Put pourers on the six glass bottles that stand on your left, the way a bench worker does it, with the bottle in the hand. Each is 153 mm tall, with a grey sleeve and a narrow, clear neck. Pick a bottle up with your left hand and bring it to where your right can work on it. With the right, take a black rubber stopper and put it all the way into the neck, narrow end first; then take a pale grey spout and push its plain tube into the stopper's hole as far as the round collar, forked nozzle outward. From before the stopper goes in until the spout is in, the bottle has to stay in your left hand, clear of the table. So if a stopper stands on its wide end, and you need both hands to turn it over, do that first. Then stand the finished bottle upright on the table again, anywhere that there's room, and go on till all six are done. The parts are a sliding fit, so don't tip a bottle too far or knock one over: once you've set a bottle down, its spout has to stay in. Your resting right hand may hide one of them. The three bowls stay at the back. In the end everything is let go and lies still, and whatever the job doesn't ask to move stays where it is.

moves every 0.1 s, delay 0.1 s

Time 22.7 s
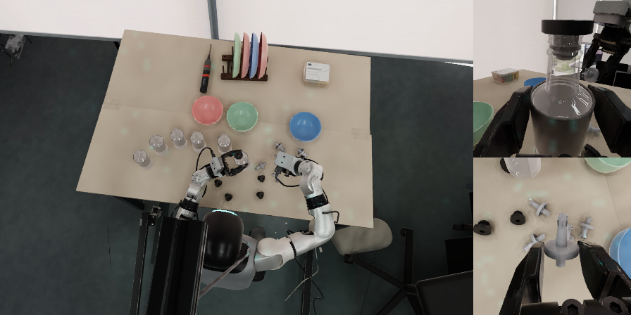C573 R539807339455582536539481590032e566775277 L507802345591483537538499407053e450819282

R479466503510501514490
R476463505511502515490 L500500499
R479468504509501513490
R478467504510501514490
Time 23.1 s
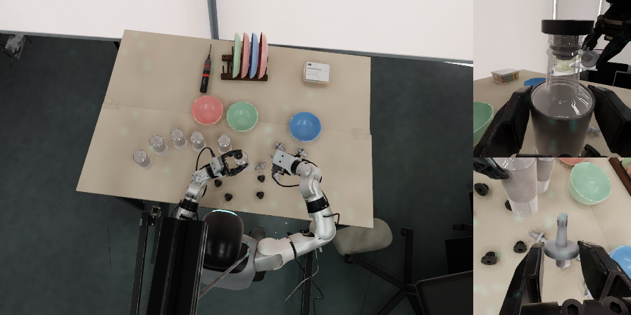C573 R532797340444570545544479587032e566776276 L507802345591482537538499407053e450819282

R474466504511502517490
R479471503509501513490
R477472502510501514490
R474471503511502516490 L500500500
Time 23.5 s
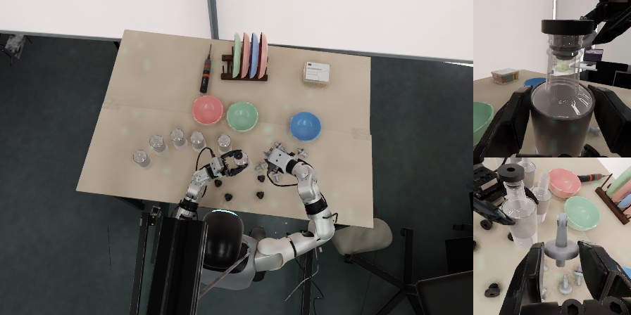C573 R524789342436555553550478584032e566778277 L507802345591483537538499407053e450819282

R466470500513502520490 L499499500
R465472499514502520490
R464476496514502519490 L499499500499500500490
R466477496514502518490
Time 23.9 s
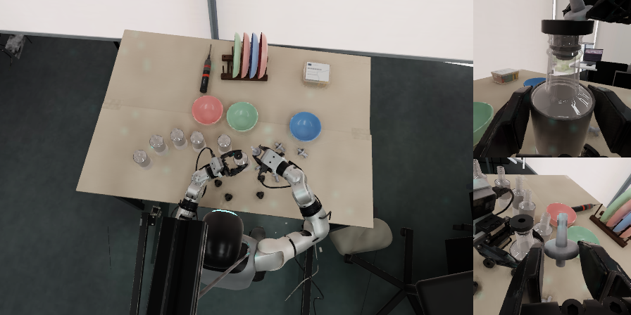C573 R513783343428533561557480579032e564786279 L507802344591483537538499407053e450819282

R477482496511501512490
R481485496510502511490
R482488496509502510490
R480489494509501510490
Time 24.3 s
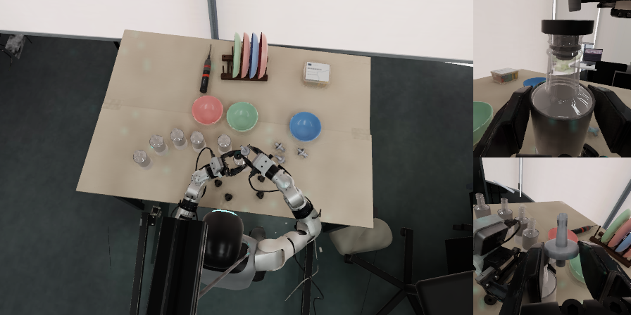C573 R504779342426514565563481576032e560794280 L507802344591483537537498407053e450819282

R487491496507501506490
R490495497506501505490
R491498497505501505490
R491499497505500505490
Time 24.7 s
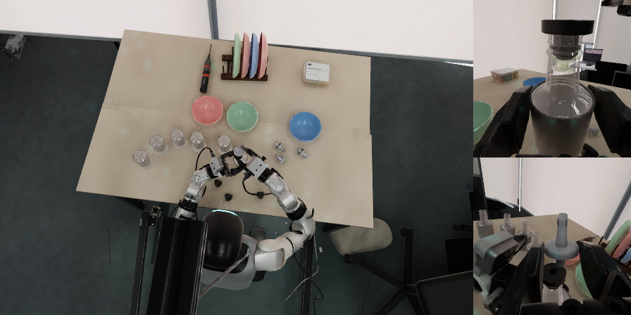C573 R499778341426504567565483574032e556799280 L507802344591483537537498407053e450819282

R494496497505500503490
R498498498504500501490
R500501498 L500499500
R500502498
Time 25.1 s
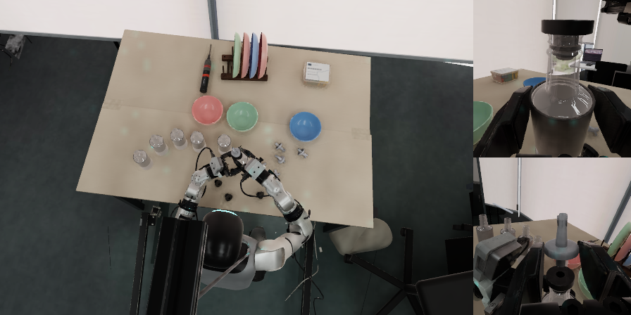C573 R497780341426500567566483573032e555801279 L507802344591483537537498407053e450819282

R500501498
R500500499
hold
R500497499
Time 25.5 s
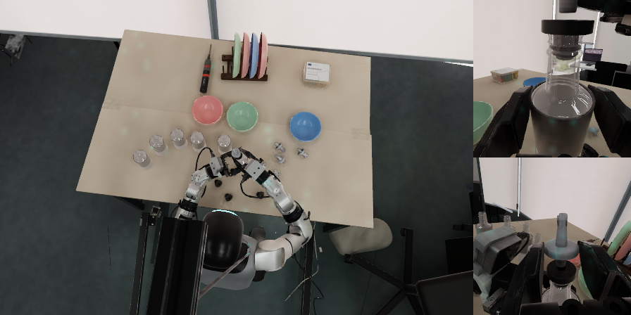C573 R497781341426499567566482573032e555802278 L507802344591483537537498407053e450819282

R500496498
R499496498
R499496498
R499496498
R500496498
R500497499
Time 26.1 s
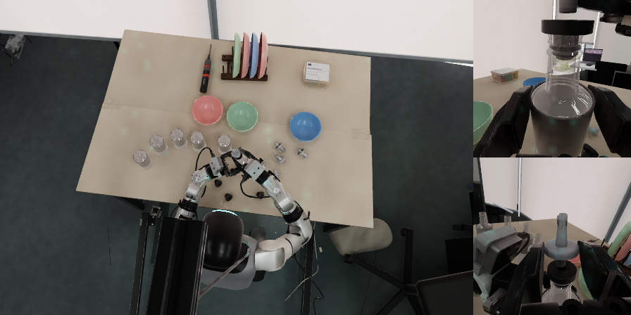C573 R497781341426499567566482573032e555802278 L507802344591483537537498407053e450819282

hold
hold
hold
R501501500
R501502501500500501490
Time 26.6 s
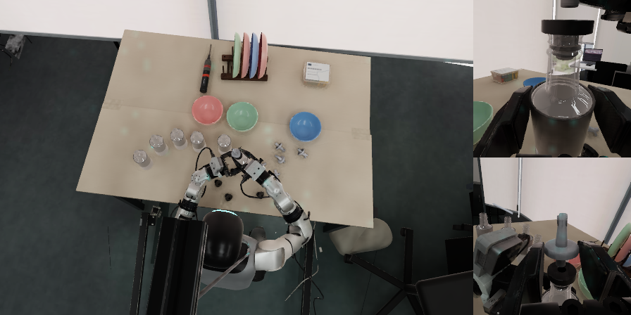C573 R497781340426498567566482573032e555802278 L507802344591483537537498407053e450819282

R501502501
R501501502
R501503501
R501505501
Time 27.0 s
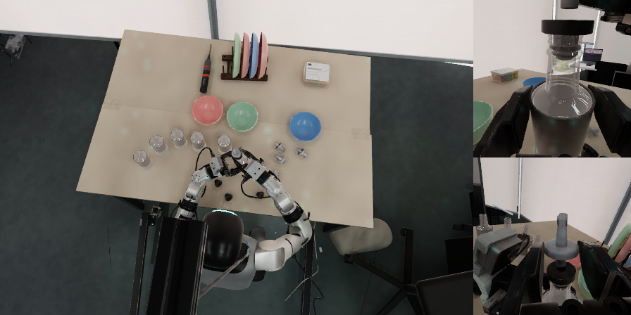C573 R497781341426497567566482573032e555803277 L507802344591483537537498407053e450819282

R501508501
R501510501
R501508501
R501507501
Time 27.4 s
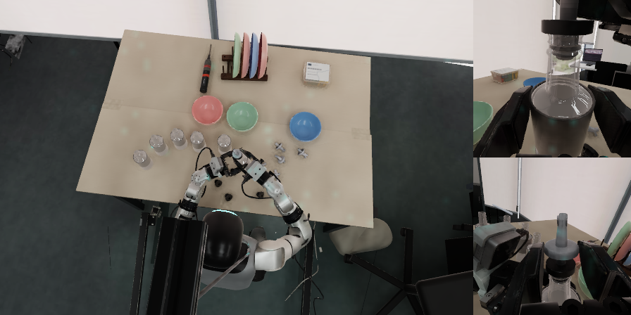C573 R498783341426497567566482572032e555804276 L507802344591483537537498407053e450819282

R501508500
R500508500
R500510501
R501513501
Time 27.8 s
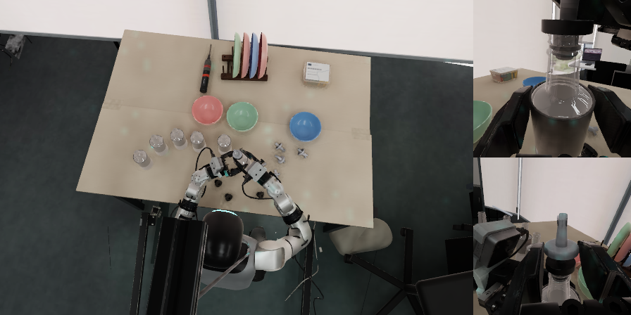C573 R498784341426496567566481572032e555805275 L507802344591483537537498407053e450819282

R501510501
R501508500
R501510501
R501509500
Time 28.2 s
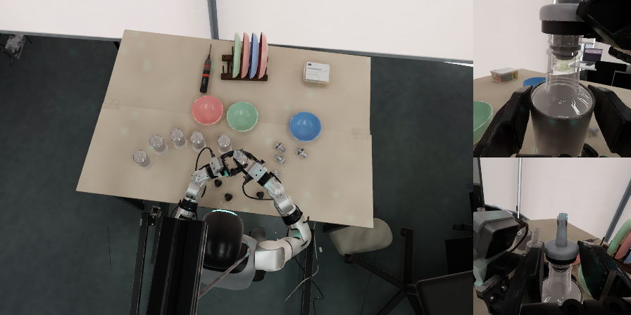C573 R499786341426496567566482572032e554805274 L507802344591483537537498407053e450819282

R500508501
R500504500
R500504500
R500504500
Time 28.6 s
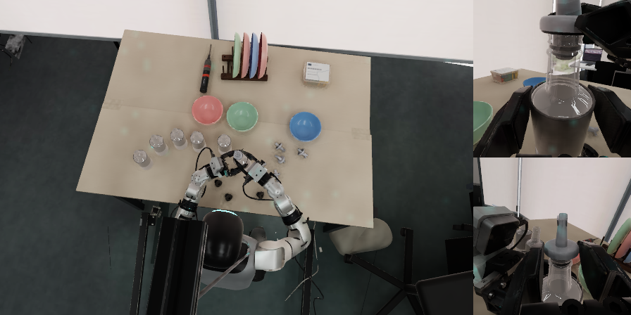C573 R499788341426496567567482572032e554806273 L507802344591483537537498407053e450819282

R500504500
R500504500
R499504500
R500504500
R500503500
R500502500
R500502500
R500502500
R500502500
hold
R500501500499500500514
R500501500499500500513
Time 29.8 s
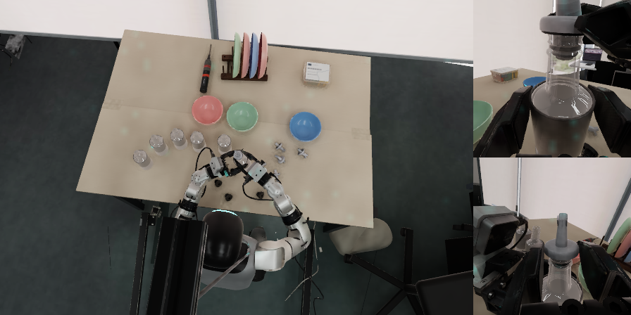C573 R499788341426497567567482572034e554806273 L507802344591483537537498407053e450819282

R500499500500500501508
R499491500503500502500 L501503499
R500492500503500502500 L501503499
R500494500 L501502499
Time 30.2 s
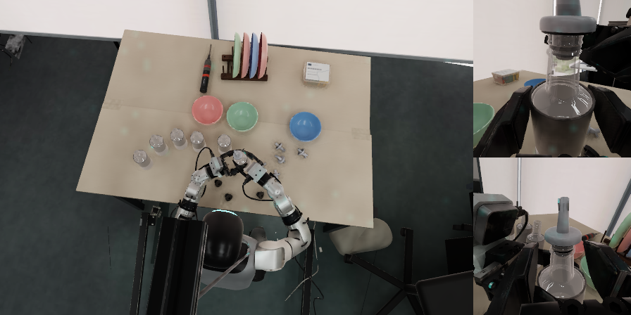C573 R499790341426500567566483573043e554806273 L507801345591482537538499407053e450819282

R503493496 L500502499
R506494493
R512490486
R517487481
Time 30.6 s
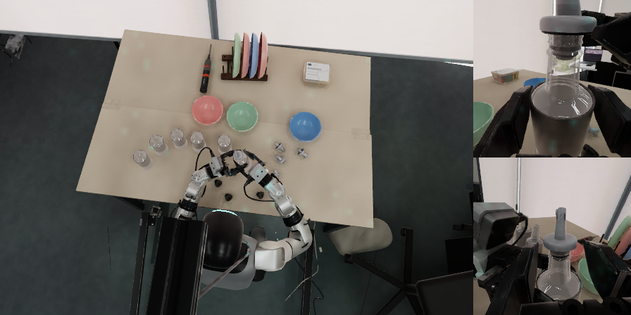C573 R501788340426497568567482572043e556805271 L507802344591483537538498407053e450819282

R518482479 L492500497499499501490
R517479479 L484498495499497501490
R511482485 L471496494499494500490
R507487491 L463494494500492500490
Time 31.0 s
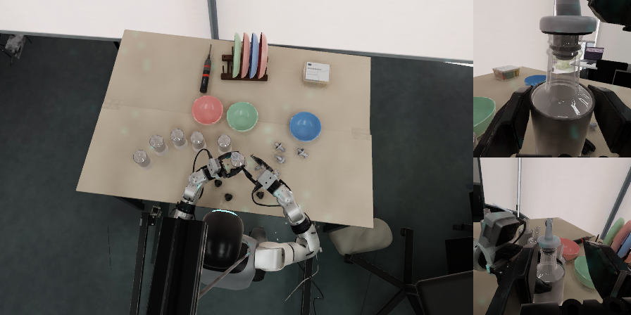C573 R507782333426497568567482572043e560802266 L503802343591485539539497408053e447819279

R505492496 L462493494500492500490
R504497498 L461494495500491500490
R502500499 L459496497500489500490
R501502500 L456498498500488500490
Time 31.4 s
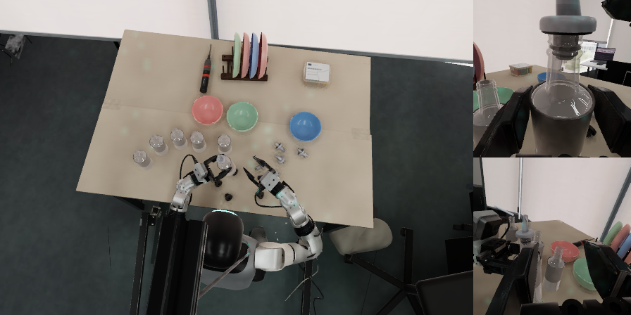C573 R508778331426496567566482573043e562801265 L490801340586486548548496413053e441820272

R502503501 L468497499501491500490
R502503501 L468498500501490501490
R502503501 L464500499500489501490
R501503501 L456503499499486501490
